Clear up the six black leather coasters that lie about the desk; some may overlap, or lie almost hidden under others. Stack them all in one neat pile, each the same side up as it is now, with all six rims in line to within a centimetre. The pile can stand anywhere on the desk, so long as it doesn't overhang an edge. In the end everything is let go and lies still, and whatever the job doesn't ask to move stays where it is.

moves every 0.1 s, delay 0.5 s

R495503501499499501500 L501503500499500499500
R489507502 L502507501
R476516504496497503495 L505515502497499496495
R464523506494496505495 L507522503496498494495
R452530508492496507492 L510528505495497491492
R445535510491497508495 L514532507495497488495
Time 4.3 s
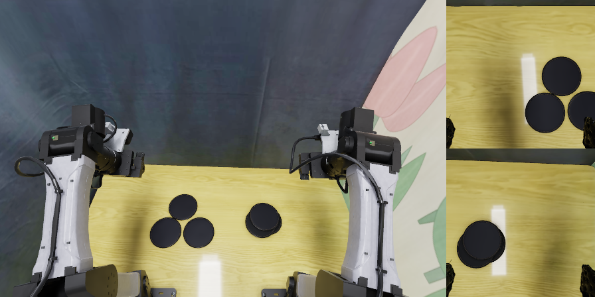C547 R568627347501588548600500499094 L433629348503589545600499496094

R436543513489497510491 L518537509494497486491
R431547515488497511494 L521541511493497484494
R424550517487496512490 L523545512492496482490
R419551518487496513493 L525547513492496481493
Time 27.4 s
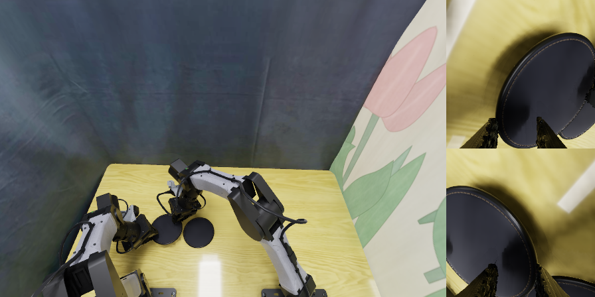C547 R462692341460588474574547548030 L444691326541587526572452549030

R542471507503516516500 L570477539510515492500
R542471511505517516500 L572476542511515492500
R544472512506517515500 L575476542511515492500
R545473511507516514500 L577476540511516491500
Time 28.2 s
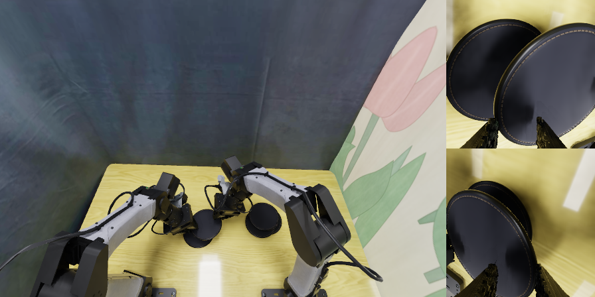C547 R503686340453587489586548515030 L482688331548588501586453519030

R542483505507511510500 L579481527508519490500
R536489501506509510500 L574486521506520490500
R524492497505506510500 L562490515505518490500
R517492497505504510500 L555490512505517490500
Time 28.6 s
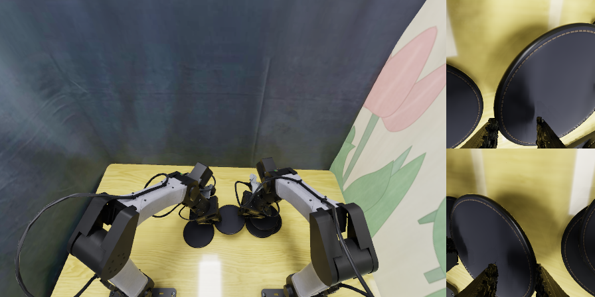C547 R524685343451587504587549494030 L503688338548588492588453502030

R507491499505502510500 L545488507504514490500
R503490502506501510500 L540487505503512489500
R498495500503499509500 L531487503503510491500
R497500499501499508500 L524489502502509492500
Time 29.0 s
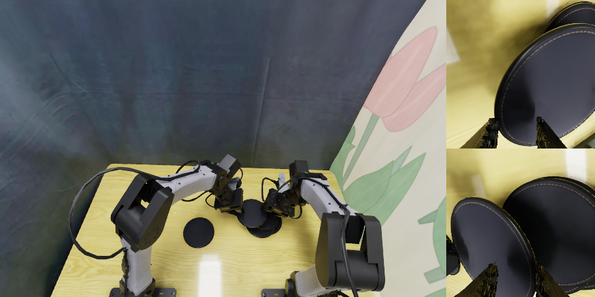C547 R544687346453587516585549479030 L522690345546588487587452488030

R496504498499498506500 L519488501502507494500
R496506497498498505500 L515488501502506494500
R495501498500498505500 L514486501502505494500
R495497500501498504500 L515486501503505494500
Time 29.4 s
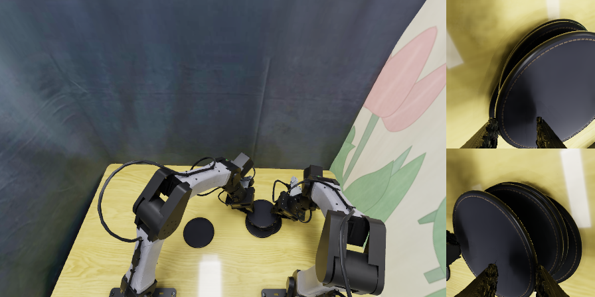C547 R550688345454587519583550475030 L529692348545588485586453481030

R495493501503498504500 L515486501503505494500
R496492501503499504500 L515486501503505494500
R496492501503499504500 L515486502503505494500
R495492501503499504500 L515486502503505494500
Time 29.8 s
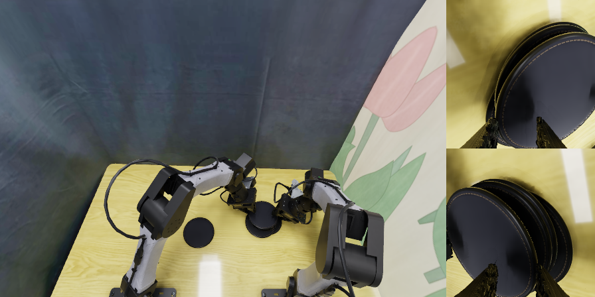C547 R551692344453587514582549472030 L529693348544588484586453480030

R494492501503498504500 L514488501502505494500
R493493501502498504500 L511492500501504495500
R493493501502498504500 L510495499501503495500
R493493501502499504500 L510496498500502495500
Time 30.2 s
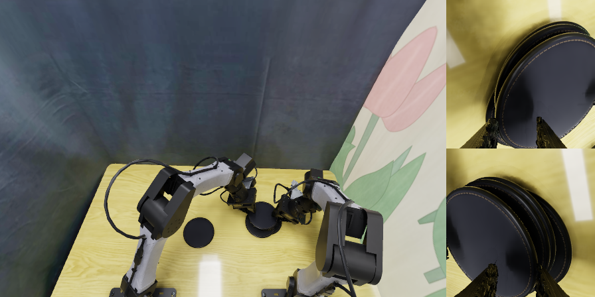C547 R551693344453587514582549472030 L529693348544588484586453480030

R493493501502499504500 L509496498500502495500
R493493501501500504500 L509496499500501496500
R493493501501500504500 L509497499500501496500
R493493501501500504500 L509497499500501496500
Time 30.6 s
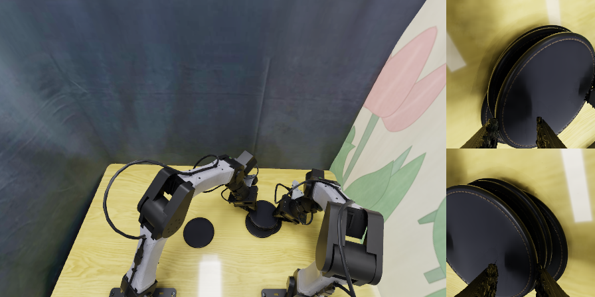C547 R552693344453587515583549473030 L530691349545588484585453476030

R493493501501500504500 L509497499500501496500
R493493501501500504500 L509497499500501496500
R493493501501500504500 L509497499500501496500
R493493501501500504500 L509497499500501496500
R493493501501500504500 L509496499500501496500
R493493501501500504500 L509497499500501496500
R493493501501500504516 L509497499500501496517
R493493501501500504516 L509497499500501496517
R496494500501500502508 L506498499500501497509
R498496500
R498496500 L500500502
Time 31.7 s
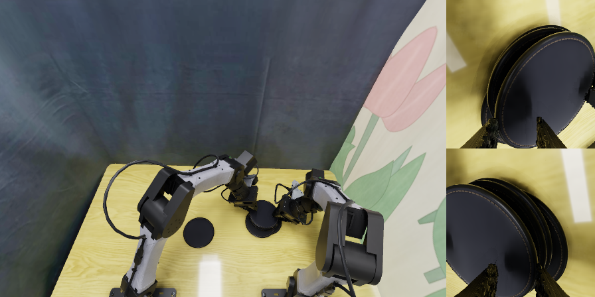C547 R552693344453587515583549474030 L530691349545588484585453476030

R498497500
R498498500500500501517 L501499502499499499517
R498497501500500501517 L500499502499499499517
R506497499499500498515 L492498504500499502515
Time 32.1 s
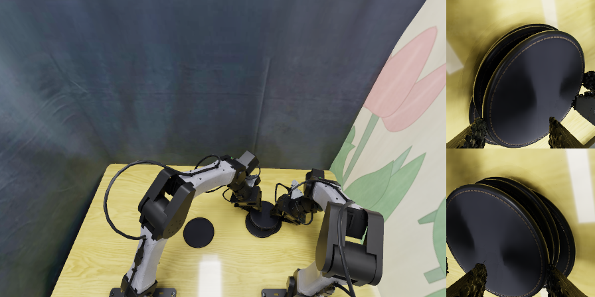C547 R550692344451586515582552474046 L533690348547587484583451475047

R514497497498500494506 L482499506500497505506
R518490496498500494496 L478492507501497506496
R521483496499500494495 L476485508501497506495
R516480496499499493500 L469479507502496507500
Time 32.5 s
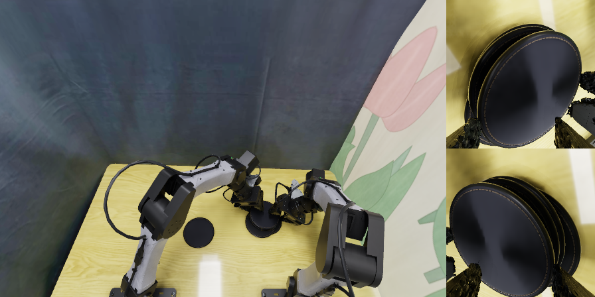C547 R549690344448584516580554475063 L534689348549585483581448474064

R511481495499499493500 L462476504502494508500
R497489493498497492500 L448480497501491509500
R488498492498495491500 L436483493501489509500
R473505491497492491500 L419492487500485510496
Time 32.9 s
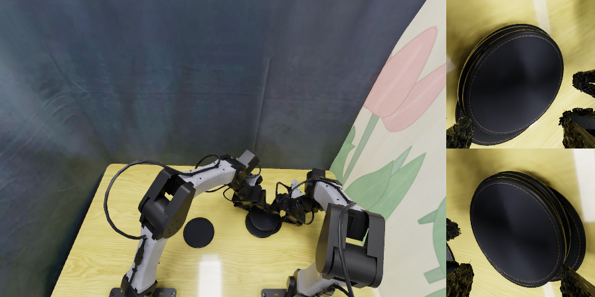C547 R549688343447583515579555475062 L535687348552583482579445473064

R467510491496492491500 L412498485500483510500
R457513490497492490493 L403504483500481510494
R452515493499492490493 L399505482501479510500
R448514498501493490493 L396506480501478509495
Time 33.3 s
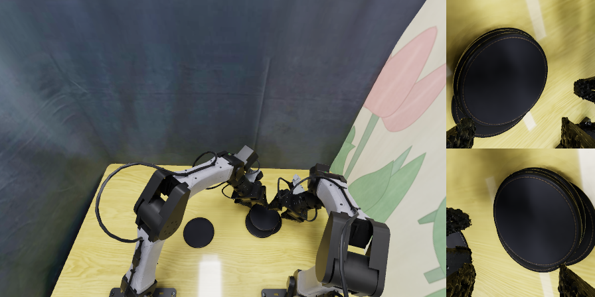C547 R545681342445582514580557481063 L531681347554582483578443474064

R447514504503494489500 L396507477501479509500
R454527511504497489500 L406522476500482510500
R460541518505499489500 L416538473498484510500
R469543526507502489500 L432543471495488511500
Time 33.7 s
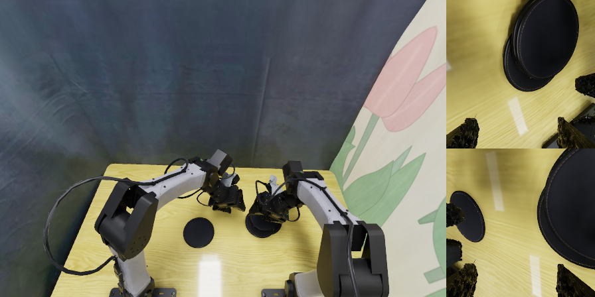C547 R524680335442582499582558495056 L508680341556583490581444486057

R474540529510503490500 L444538475496490510500
R482534529511504490500 L459528482498493509500
R487531530512505491500 L466524483498494509500
R493528531511506490500 L474523483496495509500
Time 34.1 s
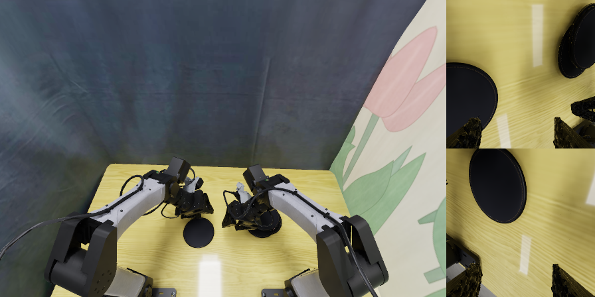C547 R503683327443581486581558506053 L483682337557582504582443501054

R496526531511507490500 L477522482495495509500
R502522531511507490500 L479518483494495509500
R505518532512507491500 L479516483493495509500
R508516532512507491500 L479514483493495509500
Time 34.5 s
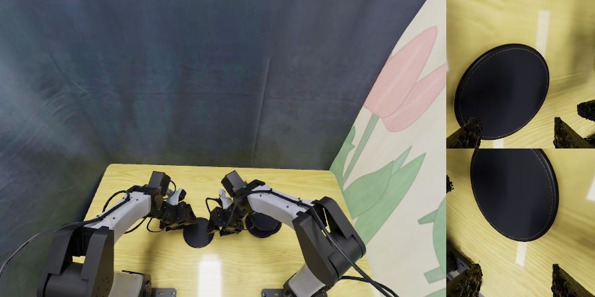C547 R492690326444581482581558510053 L474690334556583507582444507054

R509516531511507490500 L479514482493495509500
R510516530511507490500 L479515482492495509500
R510516529511507490500 L479515481492495509500
R510514527510506491500 L481512483493496509500
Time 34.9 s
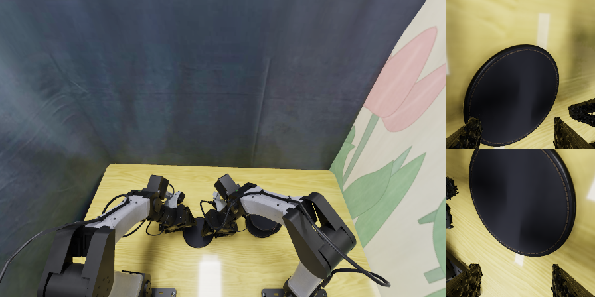C547 R489692326444581481581558511053 L473692334556583508582444506054

R509510523509505492500 L484509487495498508500
R508507518507504493500 L488505490496499507500
R508505514506504494500 L492504493497499505500
R508505509504503495500 L495503494498499503500
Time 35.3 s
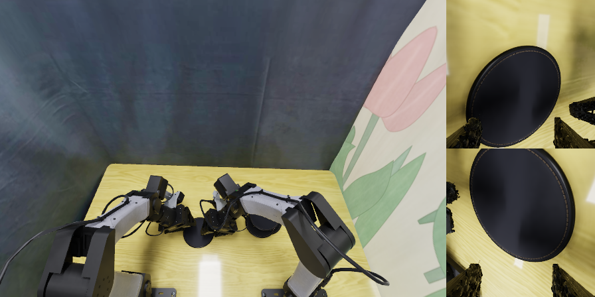C547 R489694328445582484582557511053 L472693333556583508582444508054

R507504505502502496500 L498502497
R505503502
R503502500
R501501498
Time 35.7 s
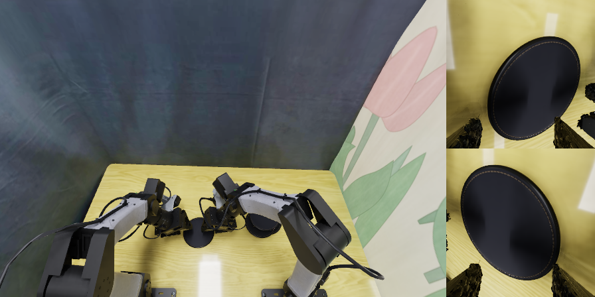C547 R490695332448585490584553512053 L469695331551586506585449511054

R501501498
R500501497
R500500497
R500500497
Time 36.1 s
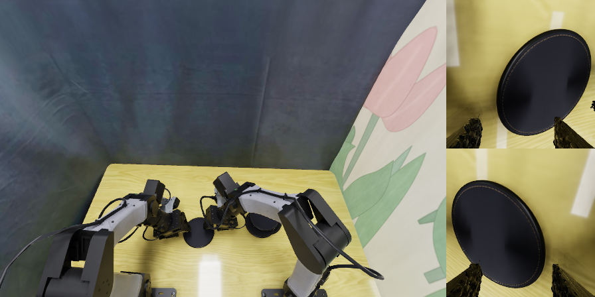C547 R491696334451587494586550512053 L468696329549587506586451512054

R500500497
R500500497
R500500498
R500500498
R499503497 L503502501
R497505497 L506505501
R496507497 L506507501
R495508497 L506508501
R496505499 L505507502
R496503499 L504506501
R496502499 L503505500
R496502499 L502505500
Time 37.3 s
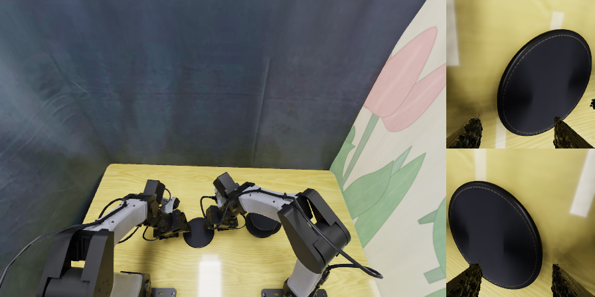C547 R491697334451587493586549511053 L468696329549587506586451513054

R496502499 L502505500
R496502498 L502505500
R497502498 L502504499
R498503497 L501502500
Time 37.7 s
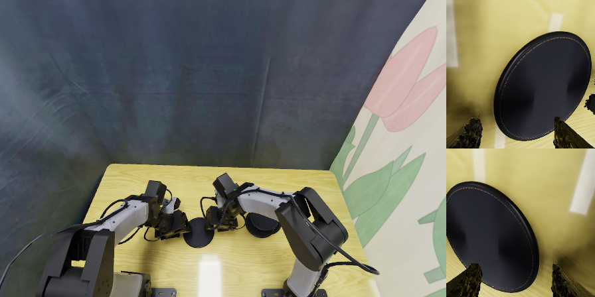C547 R491698334452587492587549510053 L469697330549587507586450513054

R500503497
R501503497
R501502498
R501502498
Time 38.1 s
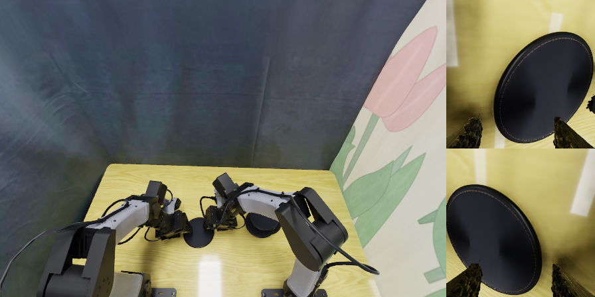C547 R490698334451587494586550511053 L469698330549587506586450513054

R501502497
R501502498
R501502498
R501501498
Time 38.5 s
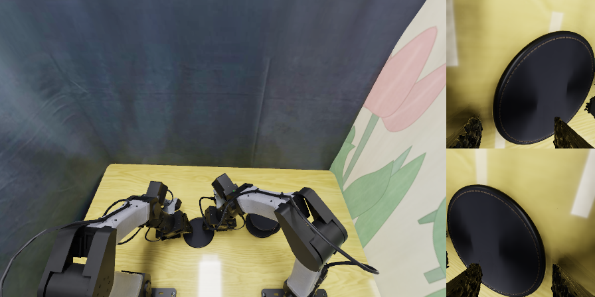C547 R490698334451587494586550511053 L469698330549587506586450513054

R501502498
R501502498
R501501498
R501502498
R502504497 L500501499499500501500
R502506496498500499500 L500502499498500501500
R503509496497500498500 L500503498
R503511495496500498500 L500504497497501501500
R503511495496500498494 L500504497498501501494
R502511495497500498494 L501504497498501501494
R501510495496499498490 L502504497498501500490
R500510494496499498493 L502503497499501500493
R499508494496499500486 L503502497499501498486
R498505495496498502490 L505500497499502495489
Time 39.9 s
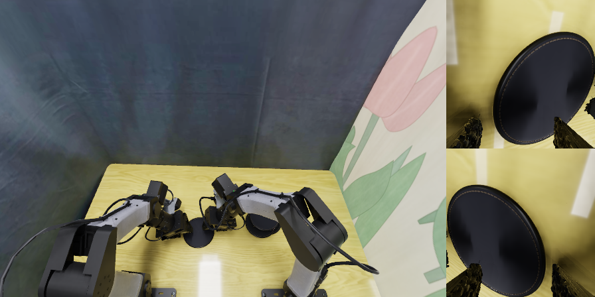C547 R490698334451587494586550511050 L469698330549587505586451514051

R495502496497497504494 L508497498500502493493
R489498495497496507500 L513493499501503490500
R487492497499496509500 L514490502504503489500
R485487499501496511500 L515487504507503489500
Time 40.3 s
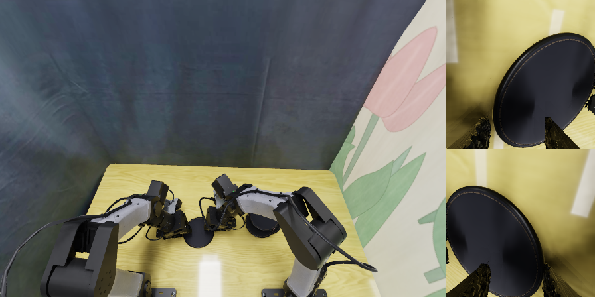C547 R490699334451587493586550511036 L470699330549587504586451515036

R483481499502496511500 L517483504506503489500
R481476499502496510500 L519479504506503490500
R486467500502497510500 L524471506506504491500
R491458501503498510500 L529462507506506491500
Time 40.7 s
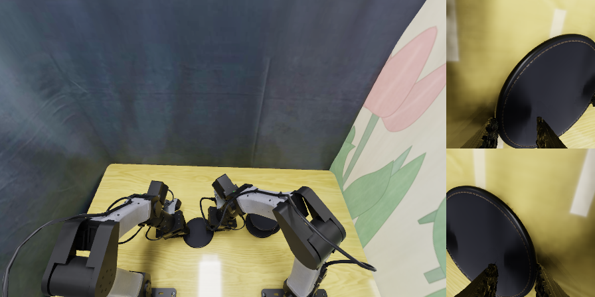C547 R491700334451587493587549510030 L469699330549587503586452516030

R505451504503501510500 L542455511506508490500
R515445511505504512500 L552451517506510489500
R530444516506507513500 L567451519505512488500
R541446515506508513500 L577454518502514489500
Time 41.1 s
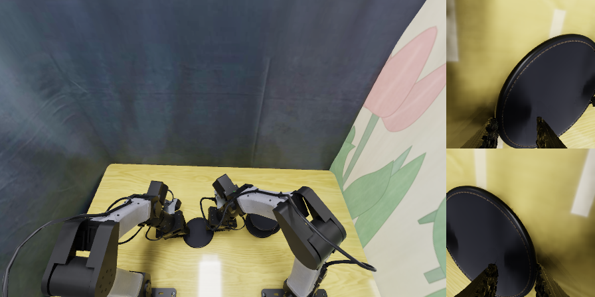C547 R491700334451587493586549510030 L469699330548588503586452516030

R548458513505508512500 L585466516499515490500
R549466512505507512500 L586476514498516490500
R548473510506506513500 L585483512498516491500
R548475510506506513500 L584484512498516491500
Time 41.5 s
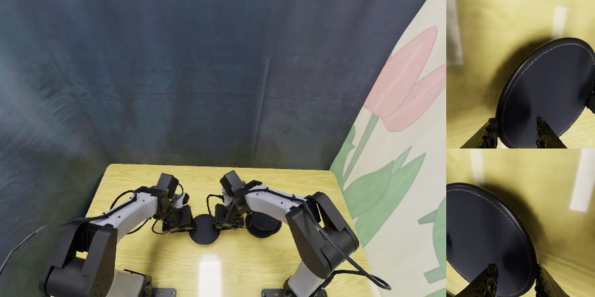C547 R501692335452588496588548501030 L479690334547588504588452505030

R543479510507505513500 L579487510499515491500
R537484509508503512500 L573491508498514492500
R525487506507501511500 L561495503498512492500
R518491505506500511500 L554497500497511493500
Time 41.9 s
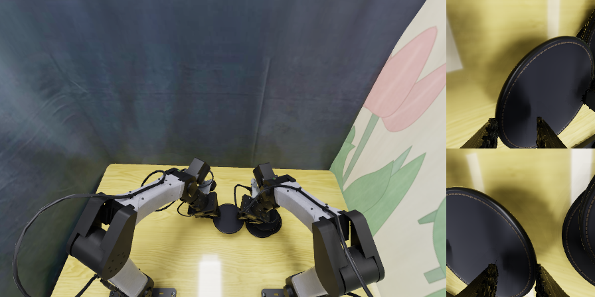C547 R524688340453588505587547484030 L502686342548588496587452492030

R508493503504498511500 L543496495497510493500
R503494503504498511500 L538493494497509492500
R499494502503498509500 L529492493498508493500
R498495501502498508500 L524491493499507494500
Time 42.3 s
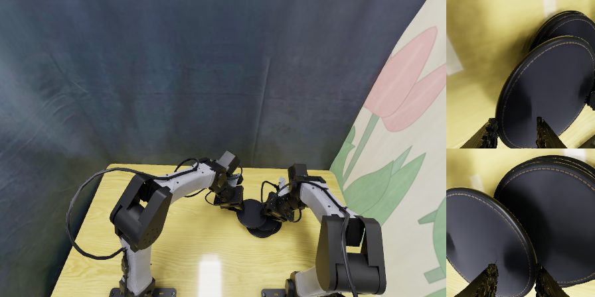C547 R544688344454588515584548475030 L522687348548587490585451481030

R497496500501498506500 L518491492499506495500
R498497500501498505500 L513491492499505496500
R496494500502498505500 L512490493500505495500
R496493500502499505500 L513490493500505495500
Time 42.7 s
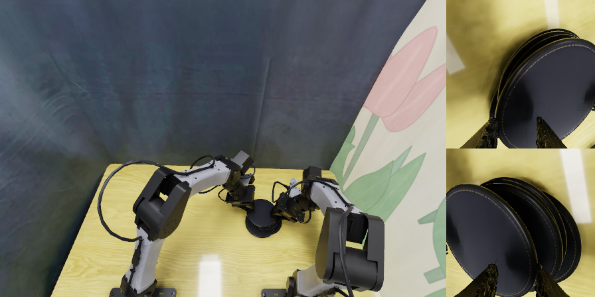C547 R550690344454587516583549473030 L529691350546588487585452479030

R495492501502499505500 L513489494500505495500
R495492501502499505500 L513489494500505495500
R495492502502499505500 L513489494500505495500
R495492502502499505500 L513490494500505495500
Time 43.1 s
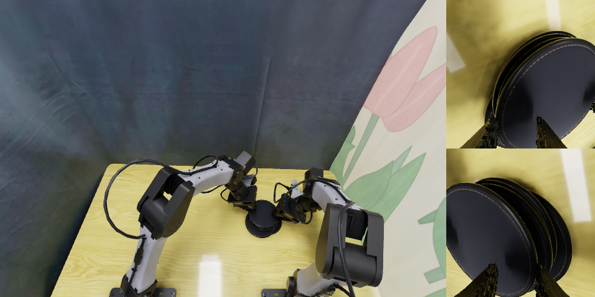C547 R551692344453587514583549473030 L530692350545588485585453478030

R495492502502499505500 L512491494500505495500
R494492502502499505500 L510493494500504495500
R493492501502499504500 L508495494499503496500
R493492502502499504500 L508495495499502496500
R493493502502499504500 L508495495499502496500
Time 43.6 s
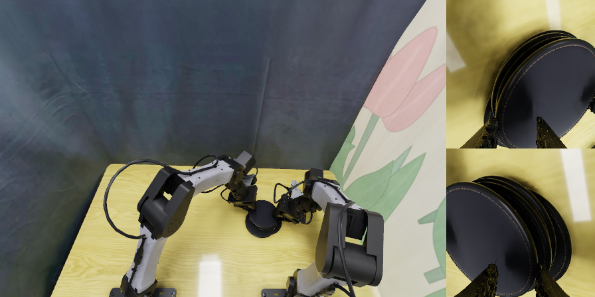C547 R551692343453587514583549473030 L530691350545588485585453478030

R494493503502499504500 L508495496499502496500
R494493503502499504500 L508496497499502496500
R494493504502500503500 L508496497499501496500
R495493505502500503500 L508495498500501496500
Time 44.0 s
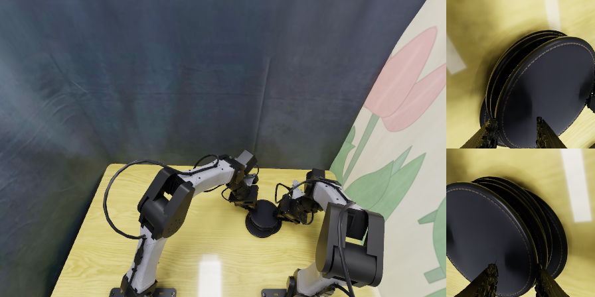C547 R552692343453587514583549473030 L531690349545588485585452476030

R495493505503500503500 L508496498500501496500
R495493505503500503500 L508496498500501496500
R495493505503500503500 L508496498500501496500
R495493505503500503500 L508495498500501496500
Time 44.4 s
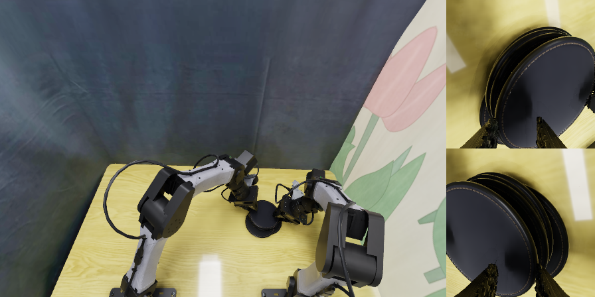C547 R551692343452587513583550473030 L531690349545588484585452476030

R495493505503500503516 L508495498500501496517
R495493505503500503516 L508495498500501496517
R497495505502500501508 L506496500500501497509
R500496504 L502497504
R500496504 L502498504
R500497504 L502498504
R500496504502500499517 L502498504501499498516
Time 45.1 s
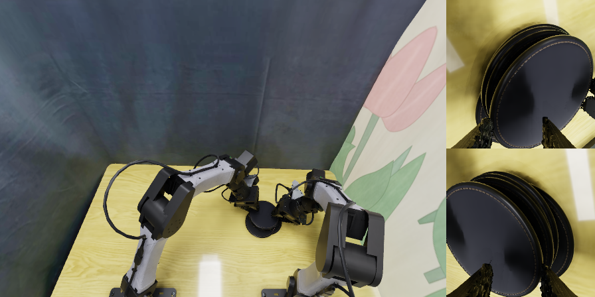C547 R550691343449585514581553474046 L532690347547587483583450475047

R500496503502500499517 L502497504501499498516
R507496501500500496515 L494497506502498502515
R515496497499501493506 L484497508502497505507
R518490496499501494496 L480490509502497506496
R520484492498501495495 L476485507501498506495
